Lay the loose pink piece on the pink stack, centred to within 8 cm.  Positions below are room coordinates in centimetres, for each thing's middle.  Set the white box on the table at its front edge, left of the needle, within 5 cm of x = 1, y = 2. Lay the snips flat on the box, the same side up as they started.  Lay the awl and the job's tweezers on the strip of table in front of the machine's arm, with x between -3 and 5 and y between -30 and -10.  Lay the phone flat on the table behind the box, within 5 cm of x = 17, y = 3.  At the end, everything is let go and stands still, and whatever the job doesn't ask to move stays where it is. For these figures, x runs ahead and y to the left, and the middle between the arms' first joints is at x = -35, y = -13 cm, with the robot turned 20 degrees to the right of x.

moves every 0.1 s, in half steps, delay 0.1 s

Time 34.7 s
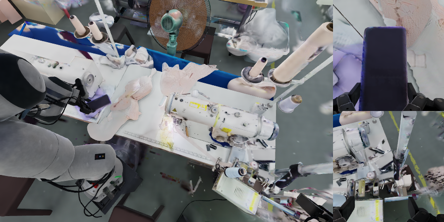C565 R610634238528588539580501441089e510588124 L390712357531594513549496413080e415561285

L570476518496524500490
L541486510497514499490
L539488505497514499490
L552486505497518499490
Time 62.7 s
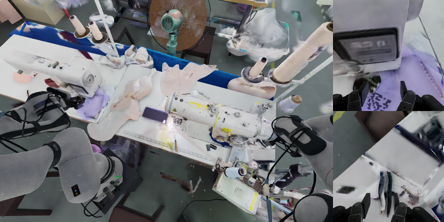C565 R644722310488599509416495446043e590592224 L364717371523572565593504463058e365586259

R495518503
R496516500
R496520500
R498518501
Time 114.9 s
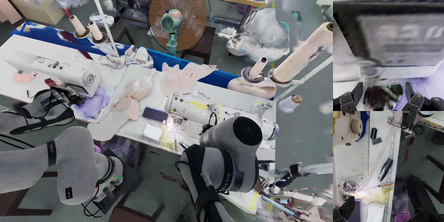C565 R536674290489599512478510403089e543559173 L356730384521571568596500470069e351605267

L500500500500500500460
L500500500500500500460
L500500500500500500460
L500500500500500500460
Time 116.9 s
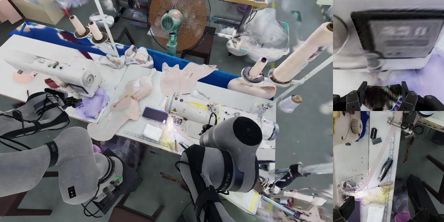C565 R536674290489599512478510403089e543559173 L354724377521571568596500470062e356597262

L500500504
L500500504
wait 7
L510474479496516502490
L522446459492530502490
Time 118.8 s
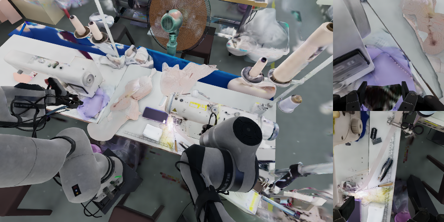C565 R536674290489599512478510403089e543559173 L373704364542582539566502425062e398564276

L537488488496518505490
L545492491494520505490
L558484490498530505490
L540486491498520505490
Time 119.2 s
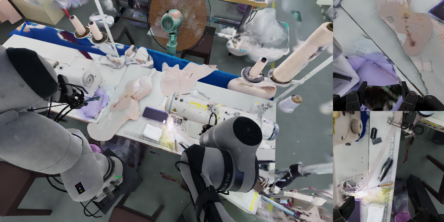C565 R536674290489599512478510403089e543559173 L383701361545585526549501413062e422562289

L545492495496518505490
L551492481496526502490
L542490485496520502490
L548492489496520505490
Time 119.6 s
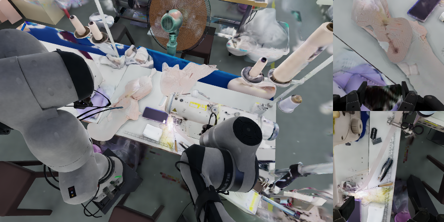C565 R536674290489599512478510403089e543559173 L394699359545588516533500406062e438564293

L558492481496526500490
L548492484495522503490
L549492486495520503490
L556490478496524500490e532502475
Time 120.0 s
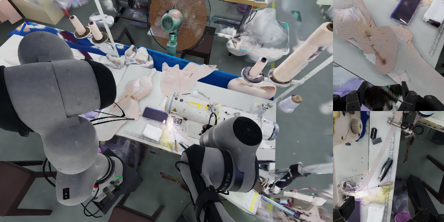C565 R536674290489599512478510403089e543559173 L404697357545589505516497401062e449566291

L551490481496522500490e524500472
L551490481496520500490
L558490472495524498490
L558488472494524501490
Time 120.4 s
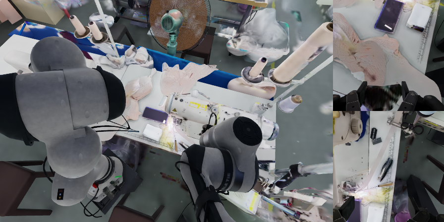C565 R536674290489599512478510403089e543559173 L414696354546589496501494400062e454567287

L558488472494522501490
L559488470495520498490e518502461
L560488469494522496490e511498456
L539492480496512497490
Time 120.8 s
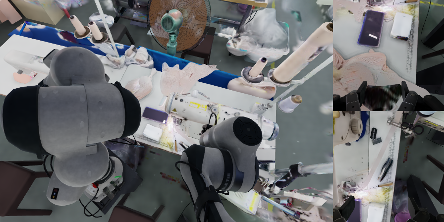C565 R536674290489599512478510403089e543559173 L429693347543588482481490402062e462569279

L537492481496510497490
L548488471496516497490
L567488463495520498490e519506450
L542492476497512499490e506500463
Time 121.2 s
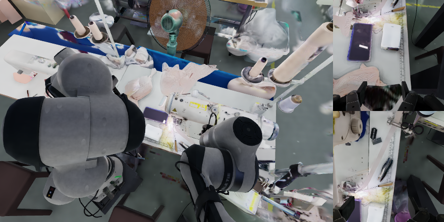C565 R536674290489599512478510403089e543559173 L439691342542587474469487406062e465569273

L537492476496510497490
L545492470495516496490
L565488464495518498490
L541492479497510499490
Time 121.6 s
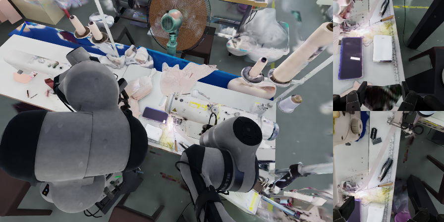C565 R536674290489599512478510403089e543559173 L449689336540585466458484411062e466570266

L539496475496508497490e493498474
L549498468495512494490e484492474
L565496460495518496490
L539496475497510499490
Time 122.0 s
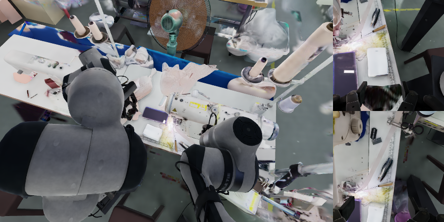C565 R536674290489599512478510403089e543559173 L460688330538583460449482416062e466570260

L540502477497508495490
L550508470495514491490
L564512463496516493490
L543508478498510496490e483492489
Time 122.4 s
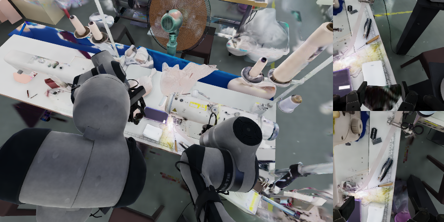C565 R536674290489599512478510403089e543559173 L468688325537581454441482421062e466571256

L534522483498508492490e472482515
L539536480497514486490
L550548474497518486490
L532530488500510491490
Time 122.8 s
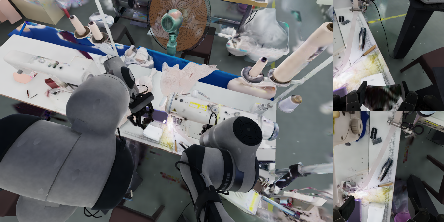C565 R536674290489599512478510403089e543559173 L477693319537578449432485428062e461568258

L519538497501506488490
L513556500501510484490e413468610
L515556499500508487490e386468624
L507548510500506487490
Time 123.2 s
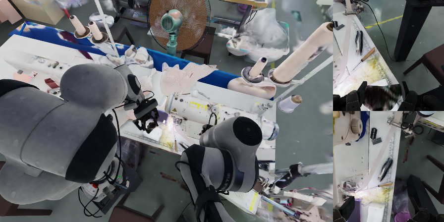C565 R536674290489599512478510403089e543559173 L484703317539574446425492435062e449564274

L495550507500508491490
L509552509502506486490e306544643
L506550508502502486490e372552609
L496542500
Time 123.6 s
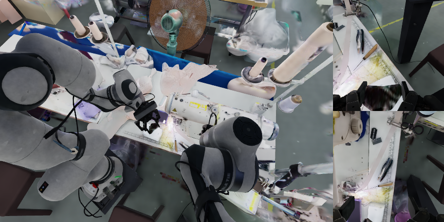C565 R536674290489599512478510403089e543559173 L484712319544571444422499437062e415566299

L495522503502504504490
L501518502500504500490
L498514501
L496514500
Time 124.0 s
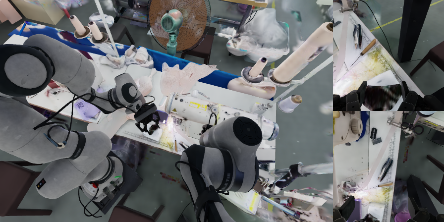C565 R536674290489599512478510403089e543559173 L484718319543571444421500439062e409571308

L497512499
L502514499
L502514499
L497512499
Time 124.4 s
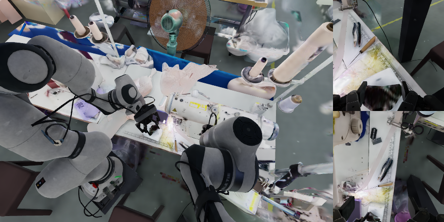C565 R536674290489599512478510403089e543559173 L484720319543571444421500439062e408573311

L497506499
hold
hold
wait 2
L499500498500500500527
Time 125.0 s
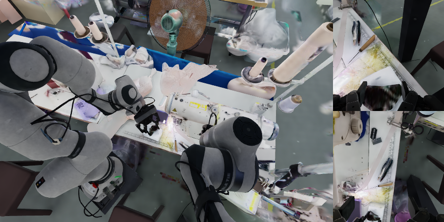C565 R536674290489599512478510403089e543559173 L484721319543571444421500439062e407574312

L499500498500500500527
L499500498500500500527
L500500500500500500520
L500498500500500500511
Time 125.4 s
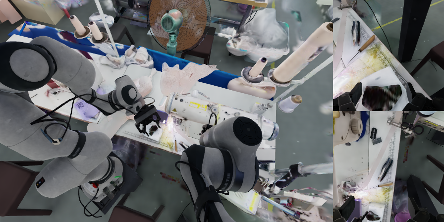C565 R536674290489599512478510403089e543559173 L484721319543571444421500439083e407574312

hold
hold
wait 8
L494476505
L490452512
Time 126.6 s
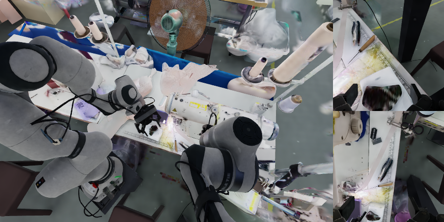C565 R536674290489599512478510403089e543559173 L484721319544570444421500439089e408573310

L469434523
L457430529
L440426540e531464421
L431422545e542470429
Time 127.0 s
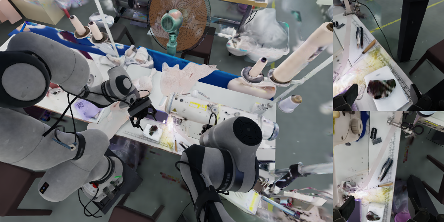C565 R536674290489599512478510403089e543559173 L476708325543571444421500439089e414565297

L429424546
L425424543
L452450529e436502477
L477474516e447504489
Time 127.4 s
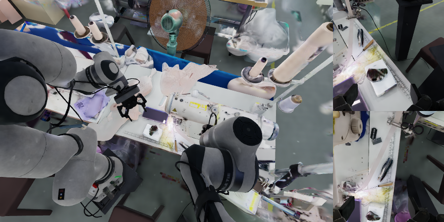C565 R536674290489599512478510403089e543559173 L463694333543570444421500439089e416562287

L503504496
L506508499
L501498506
L497498504
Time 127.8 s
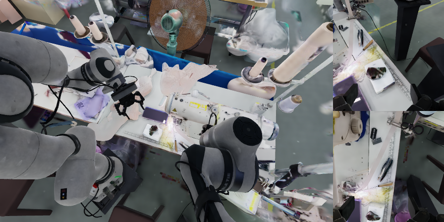C565 R536674290489599512478510403089e543559173 L462693334543571444421500439089e411562286

hold
hold
hold
hold
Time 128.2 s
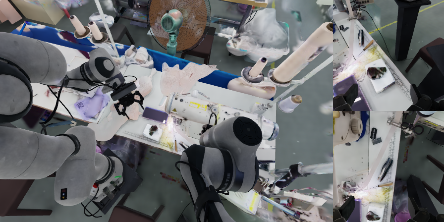C565 R536674290489599512478510403089e543559173 L462693334543570444421500439089e410562286

hold
hold
hold
hold
